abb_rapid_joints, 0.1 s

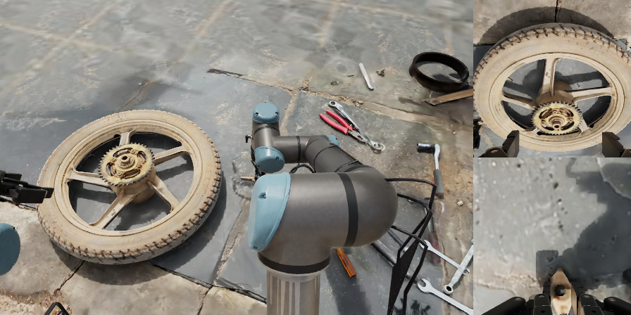R joints 98 -51 87 -126 -90 -77, 656 -72 16, 0 0 -100, -100 8 0, 25. L joints 98 -129 128 -121 -104 21, 331 421 352, 55 -16 -82, 29 96 0, 87. Camera -29 -69 966, 63 7 -78, 12 -99 0
T_ROB_R: MoveAbsJ [98.4,-51.3,87.4,-126.1,-90.0,-76.7], vmax, fine, tool0;
T_ROB_R: g_MoveTo 25.4;
T_ROB_L: MoveAbsJ [98.3,-129.3,128.0,-120.8,-103.8,20.8], vmax, fine, tool0;
T_ROB_L: g_MoveTo 87.2;

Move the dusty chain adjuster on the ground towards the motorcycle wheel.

T_ROB_R: MoveAbsJ [98.4,-51.5,87.3,-125.8,-90.0,-76.7], vmax, fine, tool0;
T_ROB_R: g_MoveTo 50.1;
